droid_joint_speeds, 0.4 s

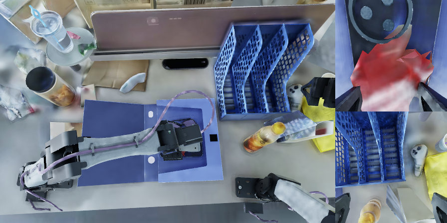R joints -13 74 91 -78 -6 -11, 277 -448 311, 48 -1 -88, -1 -100 1, 90. L joints -73 136 110 -56 2 12, 138 -67 29, 1 -13 -99, -100 -9 0, 60. Camera 65 -41 778, 27 1 -96, 5 -100 1

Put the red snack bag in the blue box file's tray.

[0.00, 0.00, 0.00, 0.00, 0.00, 0.00, 0.00, 0.01, -0.01, -0.02, 0.00, -0.01, -0.01, 0.37]
